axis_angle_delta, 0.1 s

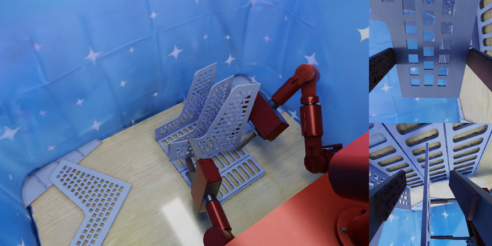R 372 -182 99, 8 64 -76, -96 26 13, 51. L 404 -21 124, 96 -26 -13, -9 17 -98, 86. Camera 43 229 852, 51 -32 -79, -53 -85 0

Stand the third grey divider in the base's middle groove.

right position: -0.1 0.0 -0.6; rotation: 0.91 0.42 0.04 1.1; gripper: 0.8
left position: 0.0 0.0 0.0; gripper: 6.6
